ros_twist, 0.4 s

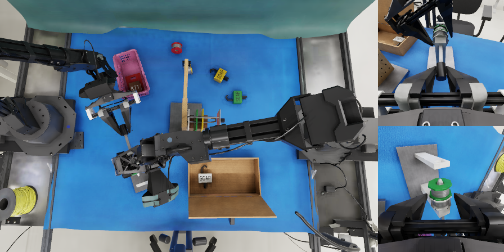R -123 133 117, -18 45 -87, -30 82 49, 52. L -23 177 113, -88 -34 -34, -36 93 0, 18. Camera -132 -15 771, 19 0 -98, 2 -100 1

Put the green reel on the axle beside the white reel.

right_twist: {linear: {x: 0.002, y: -0.001, z: -0.001}, angular: {x: 0.00, y: 0.00, z: 0.00}}
right_gripper: {position: 0.052}
left_twist: {linear: {x: 0.000, y: 0.000, z: 0.000}, angular: {x: 0.00, y: 0.00, z: 0.00}}
left_gripper: {position: 0.014}
